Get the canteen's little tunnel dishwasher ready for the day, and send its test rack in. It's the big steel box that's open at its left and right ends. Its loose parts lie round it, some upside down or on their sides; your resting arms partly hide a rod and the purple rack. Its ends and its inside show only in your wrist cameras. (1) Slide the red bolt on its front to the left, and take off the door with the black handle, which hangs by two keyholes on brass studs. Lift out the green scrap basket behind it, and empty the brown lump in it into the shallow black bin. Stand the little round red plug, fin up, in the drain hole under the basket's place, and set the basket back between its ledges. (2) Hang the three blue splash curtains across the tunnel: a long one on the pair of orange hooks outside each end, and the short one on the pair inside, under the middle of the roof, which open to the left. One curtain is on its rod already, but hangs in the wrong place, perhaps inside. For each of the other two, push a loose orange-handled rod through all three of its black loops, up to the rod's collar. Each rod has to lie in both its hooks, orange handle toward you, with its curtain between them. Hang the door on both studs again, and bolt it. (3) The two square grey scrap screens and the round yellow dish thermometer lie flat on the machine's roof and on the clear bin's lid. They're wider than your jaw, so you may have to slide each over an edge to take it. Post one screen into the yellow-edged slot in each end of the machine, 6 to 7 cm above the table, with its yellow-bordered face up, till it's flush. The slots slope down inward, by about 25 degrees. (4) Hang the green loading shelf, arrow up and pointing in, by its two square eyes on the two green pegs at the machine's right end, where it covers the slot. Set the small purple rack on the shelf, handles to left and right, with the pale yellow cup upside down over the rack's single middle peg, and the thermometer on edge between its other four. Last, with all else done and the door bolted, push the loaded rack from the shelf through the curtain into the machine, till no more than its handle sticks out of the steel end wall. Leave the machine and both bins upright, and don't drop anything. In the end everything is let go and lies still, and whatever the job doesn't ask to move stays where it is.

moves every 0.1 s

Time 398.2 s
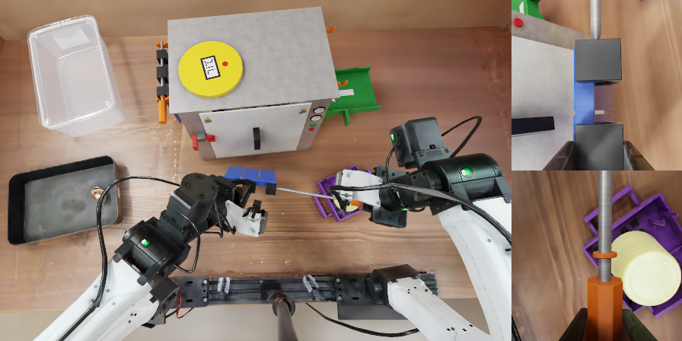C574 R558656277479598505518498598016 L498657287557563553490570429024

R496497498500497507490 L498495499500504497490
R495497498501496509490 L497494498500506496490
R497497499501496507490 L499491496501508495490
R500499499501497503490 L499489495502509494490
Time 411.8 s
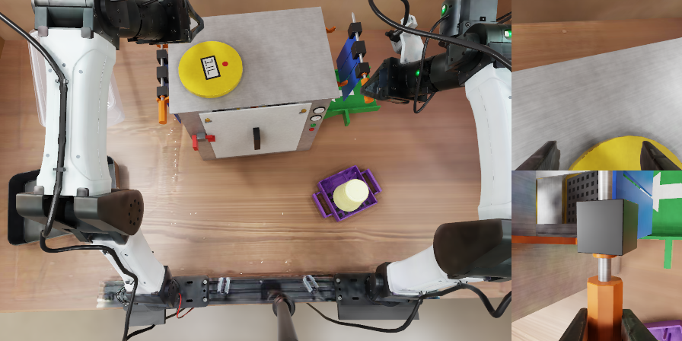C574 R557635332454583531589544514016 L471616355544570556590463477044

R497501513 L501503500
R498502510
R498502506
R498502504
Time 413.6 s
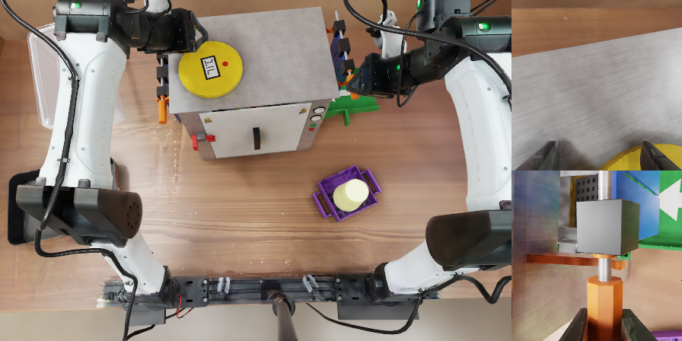C574 R550635334455585529589541517016 L471625356545571554589461477044

R489509496496504500490 L500497493503500500500
R495514494495504500490 L500499494
R499513494496504500490 L503499493
R501509494497503500490 L505499492
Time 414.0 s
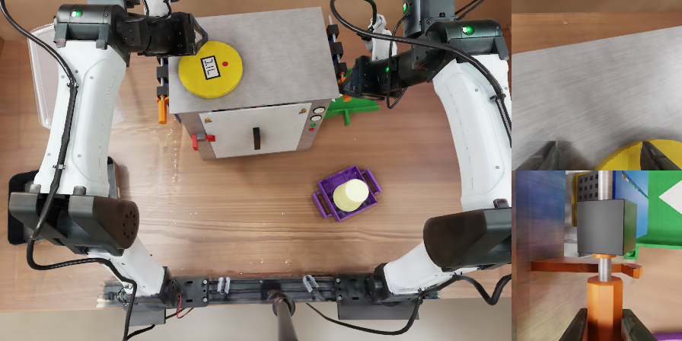C574 R547638334456585528590541514016 L471625355545570556589462476044

R501504495498503500490 L506499491
R501502495 L506499491
R501502495 L507499490
R501502495 L508499490
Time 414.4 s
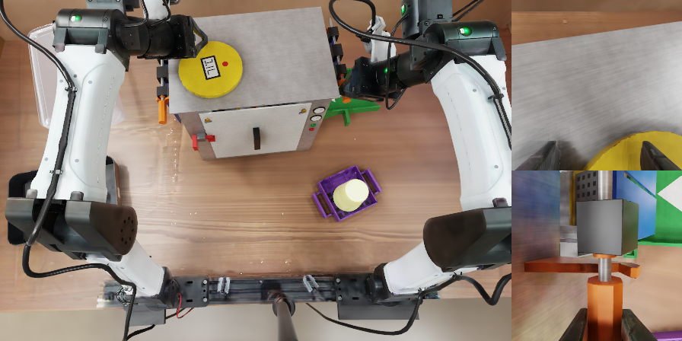C574 R547639333457586527590542513016 L472625354545570556589461477044

R501500496 L512499487
R501497497 L514499485
R500495498 L516500483
R500496498 L516499483
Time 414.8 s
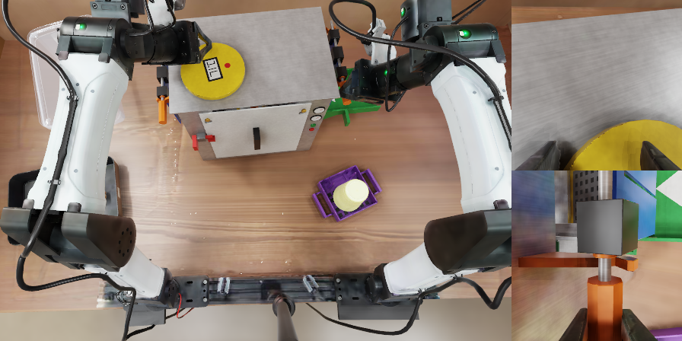C574 R548639333457586527590542511016 L474625351545569556589461477044

R500498499 L517500483
L517500483
L517500483
L516500483
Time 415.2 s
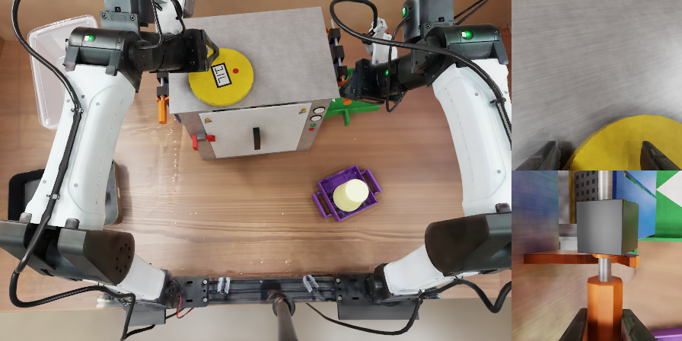C574 R548639332457586528590542512016 L478625346545570556589462477044

L516500483
L515500483
L515500484
L514500486
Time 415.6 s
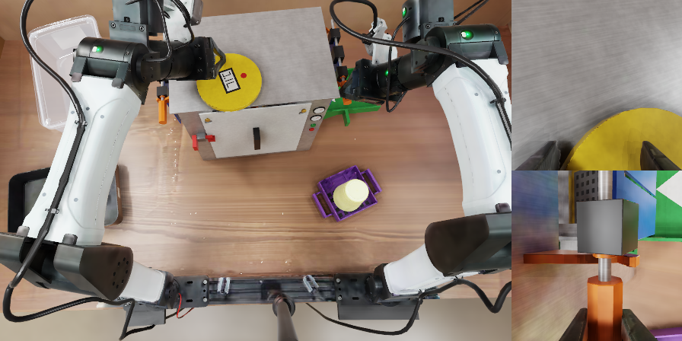C574 R548639332457586528590542512016 L481625343545570556589462477044

L512500487
L509500490
L509500490
L510500490
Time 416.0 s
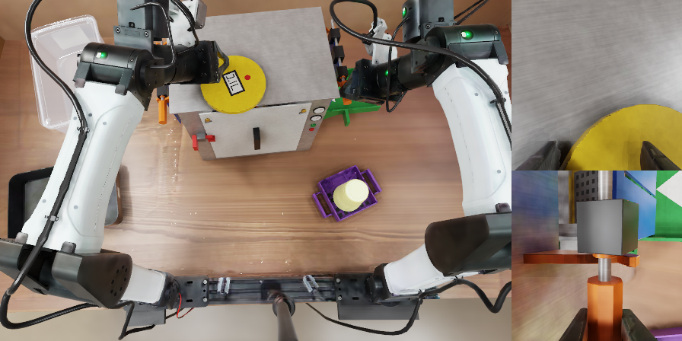C574 R548639332457586528590542512016 L483625341544570556589462477044

L512500488
L512500488
L510500491
L507500493
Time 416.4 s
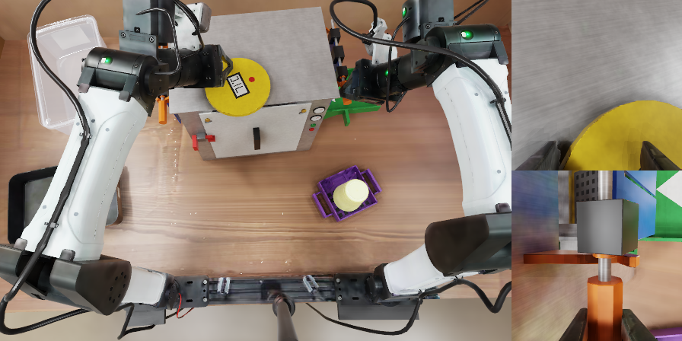C574 R548639332457586528590542512016 L484625339544570556589462477044

L506500494
L506500494
L505500494
L505500494
L504500496
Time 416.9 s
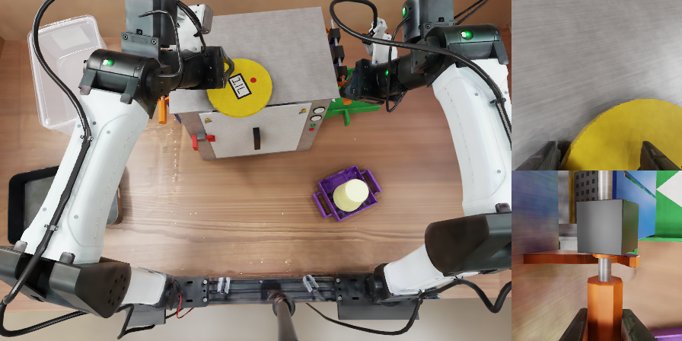C574 R548639332457586528590542512016 L485625338544570556590462477044

L503499497
hold
hold
hold
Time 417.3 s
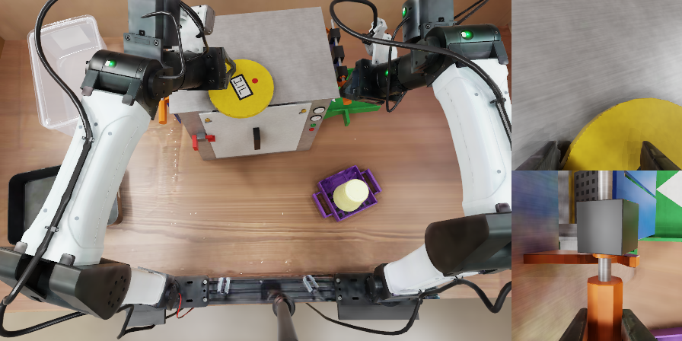C574 R548639332457586528590542512016 L486625338544570556590462477044

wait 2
R501501500 L502499497
R501502499499500500490 L504499495
R501502498498500500490 L506499493
R501502498 L506499493
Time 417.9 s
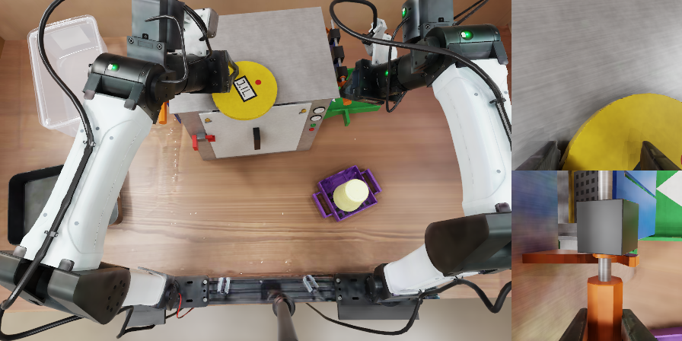C574 R548639332457586528590542511016 L488625336544570555589462476044

R501505499497500500490 L503499496
R501508499497500500490
R501510501496500500490 L492499509
R501513502496500500490 L485499516
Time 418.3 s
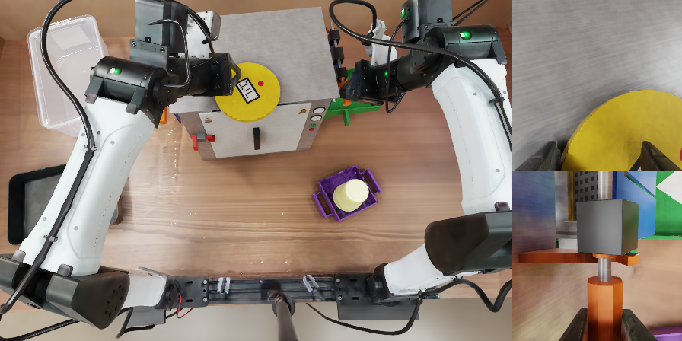C574 R548640332457586527590542511016 L488625335545571555589462477044

R501511502496500500490 L485488517
R501507501 L486477517
R501505501 L490467517504501500500
R501504501 L493460515506501499500
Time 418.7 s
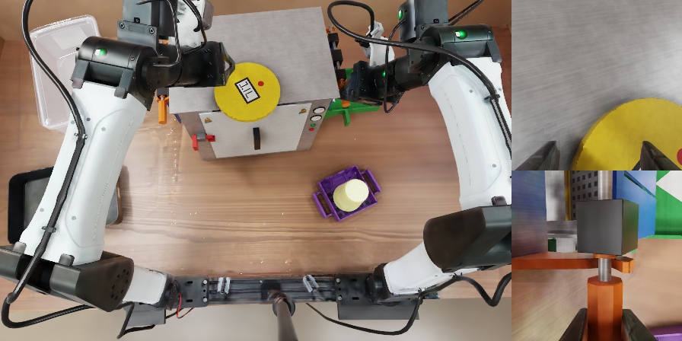C574 R548641332457587525590542510016 L486620336544573553590461479044

R501503501 L495459513506501499500
R501503501 L495461513505501500500
R501502501 L498466505504499496500
L500470498504497492500
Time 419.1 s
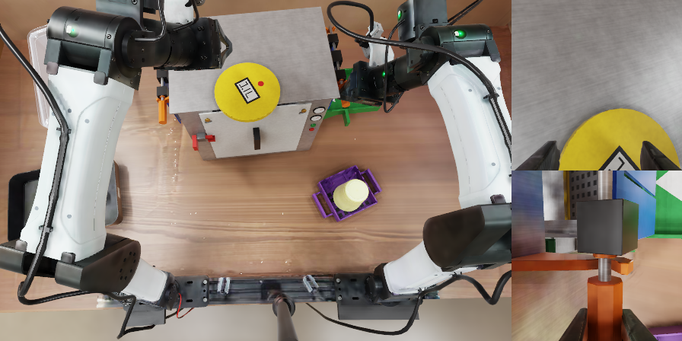C574 R548642333457587525590542510016 L486610337544571555589461478044

L503477483503492486500
L505476470504488481500
L507476459504486478500
L511479456502486476500
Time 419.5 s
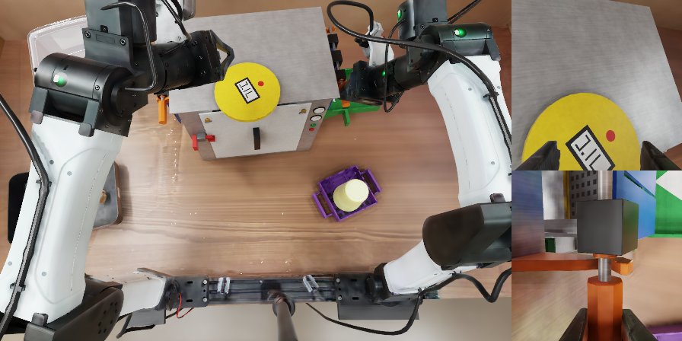C574 R548642333457587524590542510016 L488604327550560563583447485044

L507489472499488482500
L506496476498487483500
L507498476499486482500
L504499481499488486500
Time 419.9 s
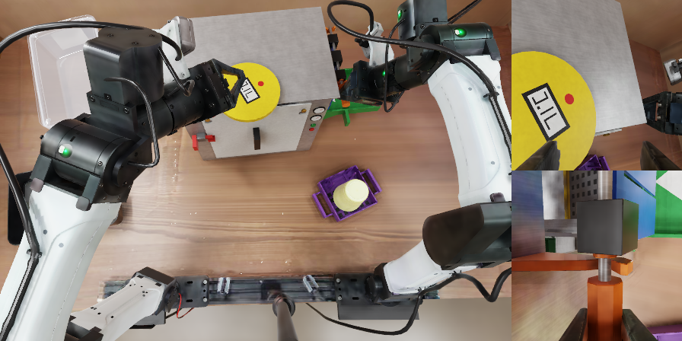C574 R548642333457587524590542510016 L493603315554550567573432492044

L501495479501486484500
L501497478502485481500
L501506473500484479500
L498507474500482477500
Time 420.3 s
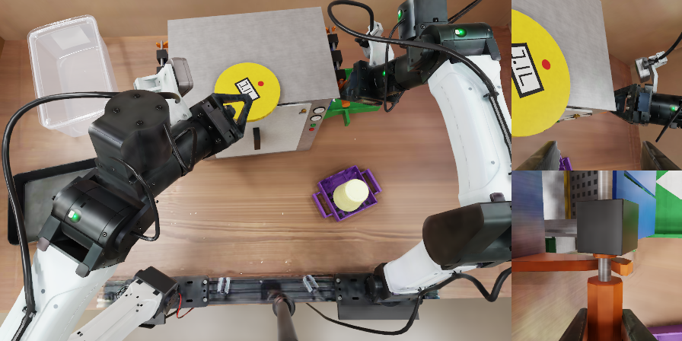C574 R548642333457587524590542510016 L496604304557536574558419495044

L496513480499481476500
L493519485499481476500
L490526493499480476500
L489530497499480477500
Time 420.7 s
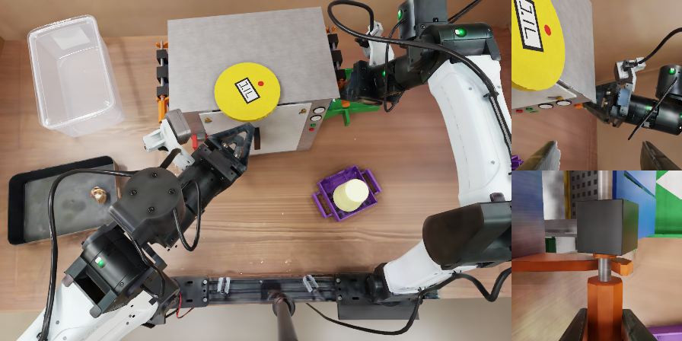C574 R548642333457587524590542510016 L498610296554520582535406499044

L486533503499481478500
L485531507499483481500
L485526508499485484500
L487519508500488487500
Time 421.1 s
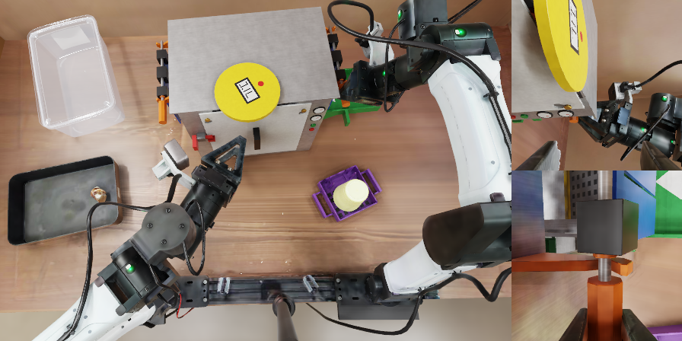C574 R548642333457587524590542510016 L495620296546508588515401501044

L488515508500490490500
L489512508501492492500
L490508507501494494500
L491507506501494495500
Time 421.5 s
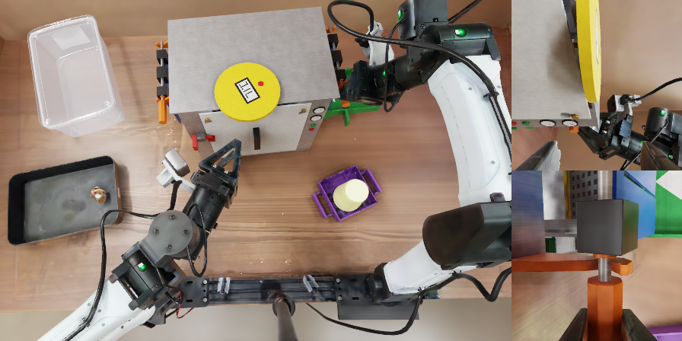C574 R548642333457587524590542510016 L493625297542504591506400502044

L492505506501495495500
L491505507502494496500
L492505507501495496500
L492505507501495497500
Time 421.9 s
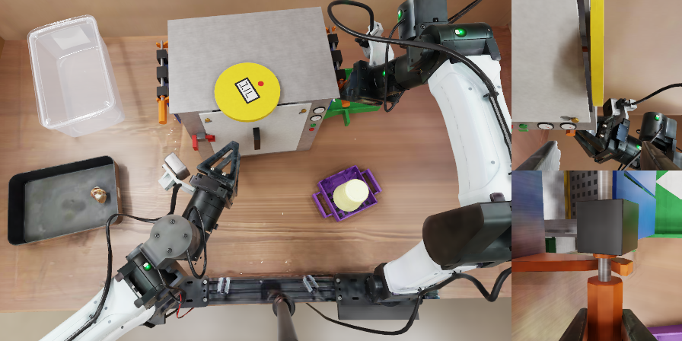C574 R548642333457587524590542510016 L493627297541500591501400500044

L493503507500495498500
L493502507500495500500
L494500507500496500500
L494500507500496501500
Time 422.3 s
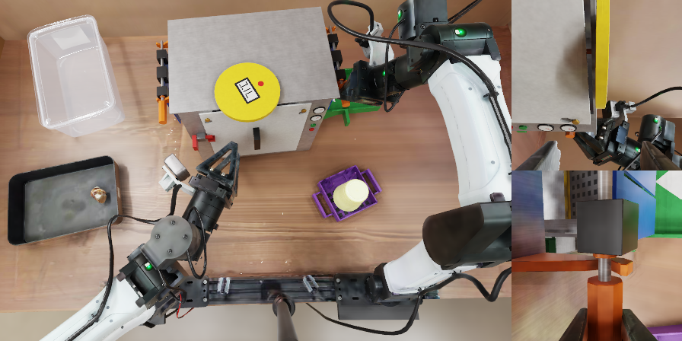C574 R548642333457587524590542510016 L492627297540500592499400500044

L495500506500496501500
L495500506501496501500
L495499505501497500500
L496499504
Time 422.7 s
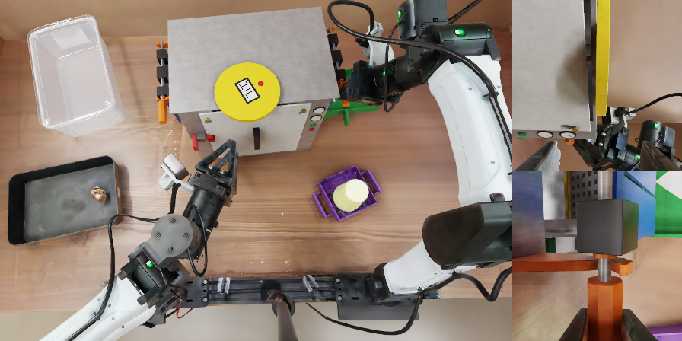C574 R548642333457587524590542510016 L491628298537500593499400500044

L498499502
hold
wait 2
R500501500500500499516 L505498509501500501509
R500501500500500499516 L509497518501501501509
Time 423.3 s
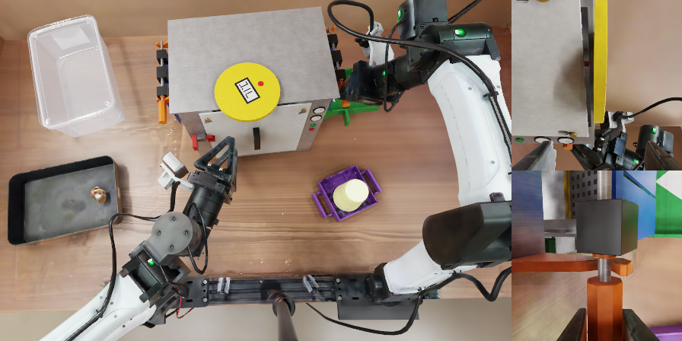C574 R548642333457587523590542510023 L491628300535500594499400500050

R507488496500500499513 L511498521
R515470491 L513491519
R517460492505499499500 L513483514503504498500
R523469487510496498500 L512483512503504498500
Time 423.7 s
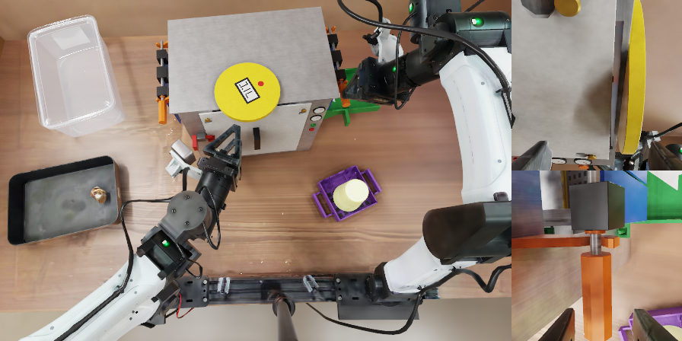C574 R551638331458588521591541509030 L493632307534504594502400503052

R525483476511493497500 L511483511503504497500
R525488467512491497500 L511483510503504498500
R524487463515489496500 L511484509503503498500
R522491462516487496500 L511483509503503498500
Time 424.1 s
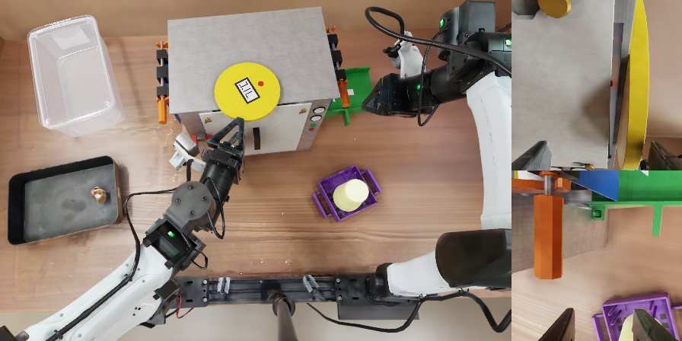C574 R561638322459588525591537517030 L494632311534504594502400503052

R522497461515486495500 L510484510503503498500
R514497471512488496500 L508484508503503498500
R514498471513488496500 L509484508503504498500
R516500469514487496500 L510484508503504498500
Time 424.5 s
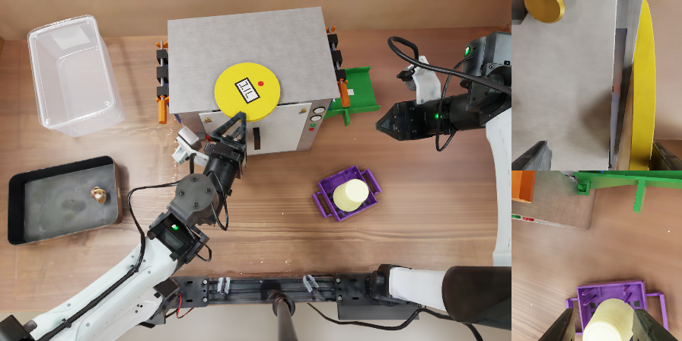C574 R568641313460587529590532529030 L495632314534504594502400503052

R521502462514487496500 L511484510503503498500
R513497472513488496500 L510484507503503498500
R512498473514487496500 L508484504503503498500
R514502470514486496500 L506484502504503498500
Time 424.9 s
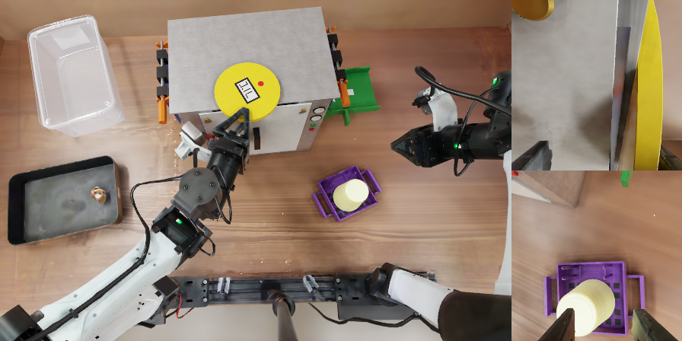C574 R576643304461586533589526539030 L496632315534504594502400503052

R519504465515486495500 L506484501504503497500
R511500473513487495500 L506485501503503498500
R509501472513486495500 L506487501502503498500
R511503469513486496500 L505489500502503499500
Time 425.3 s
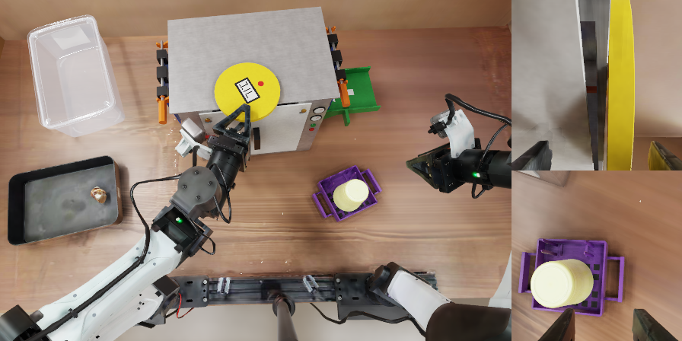C574 R583646296461584538586518548030 L497629316535501593500400501052

R515505465513486495500 L503494500
R509502474513486495500 L501498500
R506501479513486494500
R504501481512488495500
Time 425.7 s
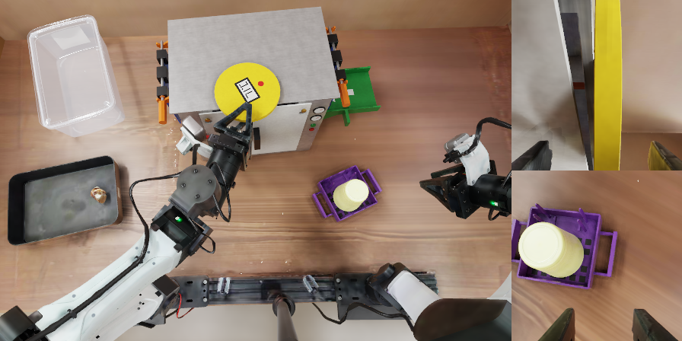C574 R590649288460582541581511557030 L498628316537500593500400500052

R503501481511489496500
R502500484510491496500
R500499487509492496500
R499499489507493497500
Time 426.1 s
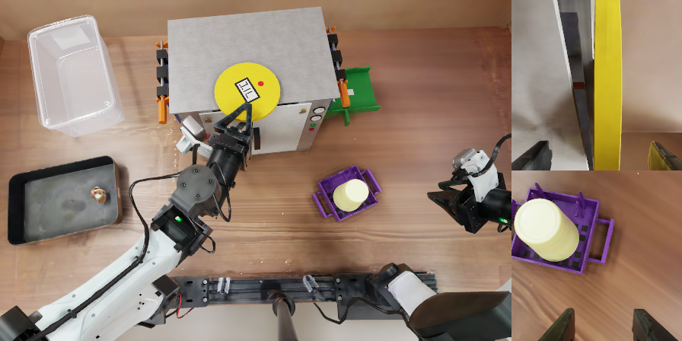C574 R593650283460581543578505563030 L498628316537500593500400500052

R497499491506494498500
R498499491506495499500
R498500491505496499500
R498501492505496500500
